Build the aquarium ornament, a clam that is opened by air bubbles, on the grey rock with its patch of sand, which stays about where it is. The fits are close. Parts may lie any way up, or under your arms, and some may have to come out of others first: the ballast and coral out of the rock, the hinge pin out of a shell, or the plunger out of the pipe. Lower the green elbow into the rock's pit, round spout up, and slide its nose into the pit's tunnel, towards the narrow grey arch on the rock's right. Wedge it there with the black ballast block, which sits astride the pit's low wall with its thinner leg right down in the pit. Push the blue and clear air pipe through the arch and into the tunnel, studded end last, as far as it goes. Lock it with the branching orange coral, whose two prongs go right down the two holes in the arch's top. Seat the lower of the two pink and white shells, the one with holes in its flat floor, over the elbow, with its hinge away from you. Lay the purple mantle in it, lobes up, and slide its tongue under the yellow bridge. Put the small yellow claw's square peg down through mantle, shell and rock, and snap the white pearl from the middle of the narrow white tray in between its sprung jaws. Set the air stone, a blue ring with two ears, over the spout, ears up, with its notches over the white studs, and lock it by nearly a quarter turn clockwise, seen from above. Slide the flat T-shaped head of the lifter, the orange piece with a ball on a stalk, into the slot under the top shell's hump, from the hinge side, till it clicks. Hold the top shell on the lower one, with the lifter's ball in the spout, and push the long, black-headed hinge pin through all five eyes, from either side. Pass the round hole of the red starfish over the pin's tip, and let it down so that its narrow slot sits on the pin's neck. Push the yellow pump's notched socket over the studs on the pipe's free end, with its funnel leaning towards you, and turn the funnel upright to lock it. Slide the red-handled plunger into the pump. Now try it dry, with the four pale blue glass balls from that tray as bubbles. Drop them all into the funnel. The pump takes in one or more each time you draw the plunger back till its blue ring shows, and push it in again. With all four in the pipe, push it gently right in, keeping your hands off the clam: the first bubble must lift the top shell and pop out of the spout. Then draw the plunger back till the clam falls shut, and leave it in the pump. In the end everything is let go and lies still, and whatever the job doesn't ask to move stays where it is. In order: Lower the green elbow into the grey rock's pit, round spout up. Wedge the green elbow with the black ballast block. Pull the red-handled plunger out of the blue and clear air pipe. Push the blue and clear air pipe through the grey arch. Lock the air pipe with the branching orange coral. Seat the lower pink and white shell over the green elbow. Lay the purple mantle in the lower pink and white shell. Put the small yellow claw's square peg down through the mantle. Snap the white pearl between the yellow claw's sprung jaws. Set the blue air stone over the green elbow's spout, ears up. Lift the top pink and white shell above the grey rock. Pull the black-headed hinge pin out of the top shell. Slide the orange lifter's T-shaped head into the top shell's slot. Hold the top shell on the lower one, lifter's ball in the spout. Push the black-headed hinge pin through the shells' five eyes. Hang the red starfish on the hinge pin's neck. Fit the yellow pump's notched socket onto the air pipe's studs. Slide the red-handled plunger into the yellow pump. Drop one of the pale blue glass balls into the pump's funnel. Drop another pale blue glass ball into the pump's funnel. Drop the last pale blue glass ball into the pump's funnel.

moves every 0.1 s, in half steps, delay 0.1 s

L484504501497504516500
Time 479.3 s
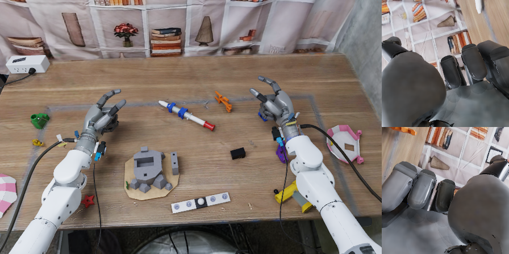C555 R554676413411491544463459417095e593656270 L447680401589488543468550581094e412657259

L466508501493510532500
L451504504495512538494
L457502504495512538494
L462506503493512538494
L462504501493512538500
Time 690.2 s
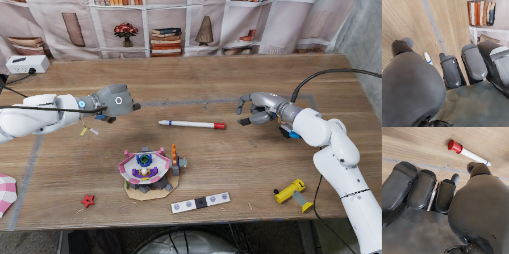C555 R541686390450587503494500400023e601652267 L446678392472576559577482561059e383602279

L440488541504472498500
L436488539504470498500
L439490535504474496500
L435492533502472496500
L427492530502470496500
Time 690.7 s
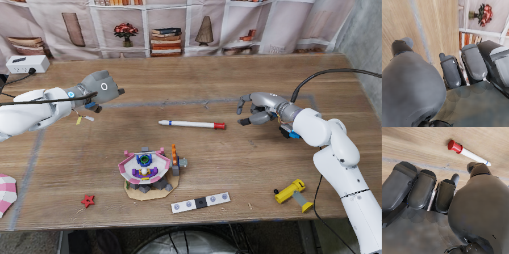C555 R541686390450587503494500400023e601652267 L430676401460575552559477578059e382603278

L434492526502474498500
L432494520502472498500
L428494518500470496500
L432496516500474496500
L429496514500472498500
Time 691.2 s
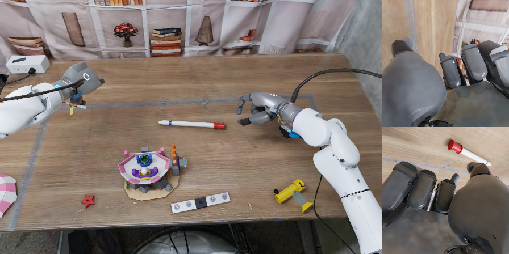C555 R541686390450587503494500400023e601652267 L415675406451576542538475589059e382603277

L423498510500470498500
L431500506500474496500
L428502502500472496500
L424502498498470496500
L430502496498472498500
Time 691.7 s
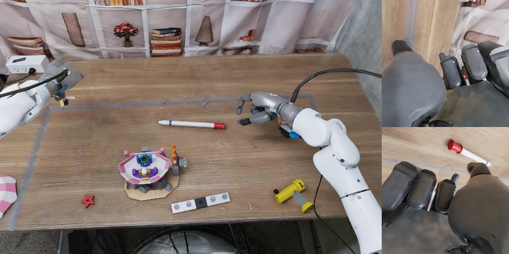C555 R541686390450587503494500400023e601652267 L400675407446578531517475595059e382604277

L430502494498472498500
L429504490498470496500
L433504488498474496500
L431506484498474496500
L427508480496470496500
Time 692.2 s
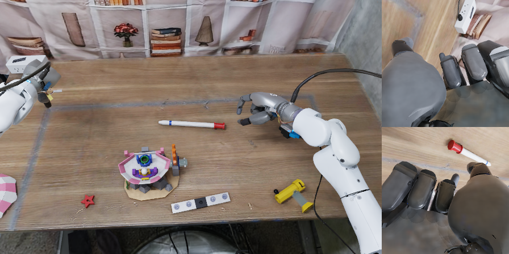C555 R541686390450587503494500400023e601652267 L384676405444581516494477597059e381604276

L435508480496472496500
L438508477498474496500
L434510470497470494500
L438510471496472496500
L442508471496474496500
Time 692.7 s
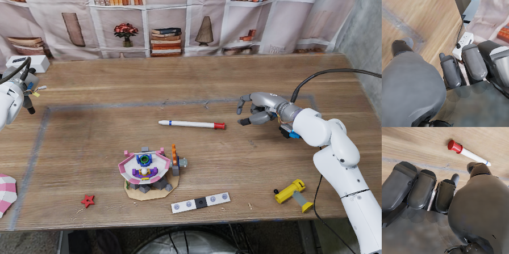C555 R541686390450587503494500400023e601652267 L367679398446584498468481593059e381605275

L443512463495470494500
L445512465496474496500
L449512464496474496500
L446516455495470494500
L453512462497474494500
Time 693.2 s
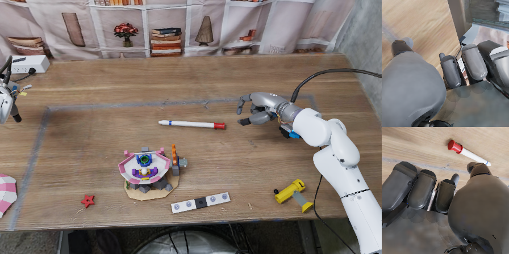C555 R541686390450587503494500400023e601652267 L357683390453587485449487585059e381605274

L455512458497474494500
L454516450495470492500
L460512456494474496500
L462512455494474496500
L464516447495470492500
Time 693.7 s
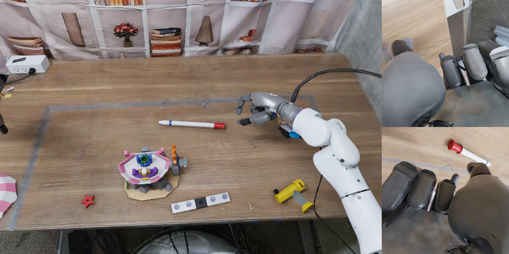C555 R541686390450587503494500400023e601652267 L347687379463588471430494571059e381606273

L470514455495476494500
L470512451495474494500
L473518441495468490500
L476514454495476492500
L480512452495476494500
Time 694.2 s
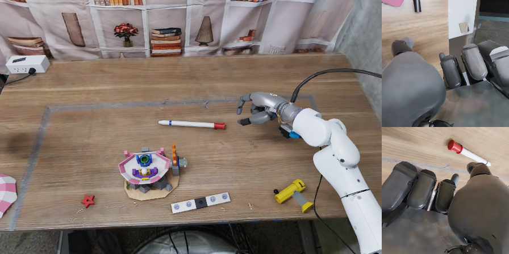C555 R541686390450587503494500400023e601652267 L341691366479589460416504554059e380606272

L483516442493470489500
L484514452495476492500
L486510453495474494500
L491514441495468490500
L494512455497478492500
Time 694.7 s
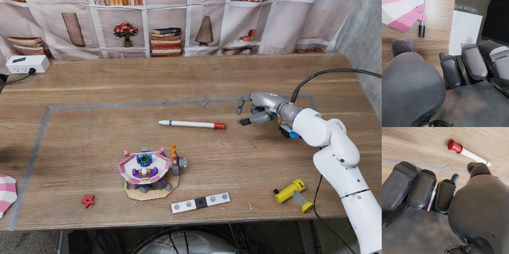C555 R541686390450587503494500400023e601652267 L339695354496588453407514533059e380606272

L493508459497480494500
L500510458495476492500
L500512456495476492500
L498506474496486496500
L500502480498488496500
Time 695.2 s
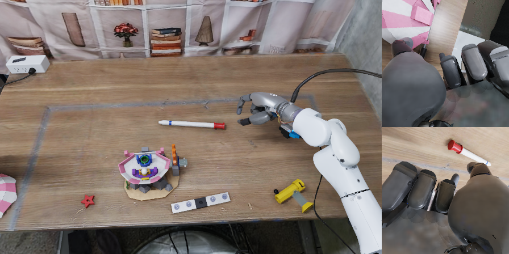C555 R541686390450587503494500400023e601652267 L339698343512586450404522516059e380606271

L500502478498486496500
L498504478496486496500
L500504480496490496500
L501502484498490496500
L501502484498490498500
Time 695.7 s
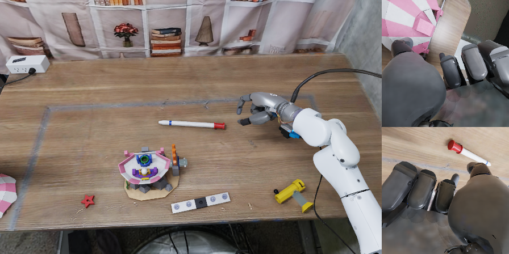C555 R541686390450587503494500400023e601652267 L340700339520584450404527507059e380606271

L499502484498490498500
L499502484498492498500
L499500490
L496498496
hold
